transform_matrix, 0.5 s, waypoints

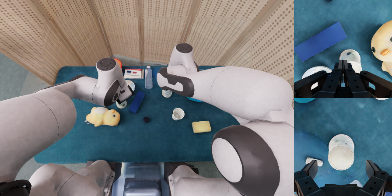R 550 -148 139, 0 0 -100, -81 58 0, 80. L 427 138 167, 1 -3 -100, -65 76 -2, 1. Camera 150 -13 871, 37 1 -93, 6 -100 1
right matrix: -0.583 -0.812 0.003 0.550 -0.812 0.583 0.002 -0.148 -0.004 -0.001 -1.000 0.139; gripper: 0.080
left matrix: -0.763 -0.647 0.005 0.427 -0.647 0.762 -0.026 0.138 0.013 -0.023 -1.000 0.167; gripper: 0.001

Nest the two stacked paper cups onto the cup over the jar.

left matrix: -0.897 -0.442 -0.002 0.437 -0.442 0.897 -0.009 0.162 0.006 -0.007 -1.000 0.156; gripper: 0.063
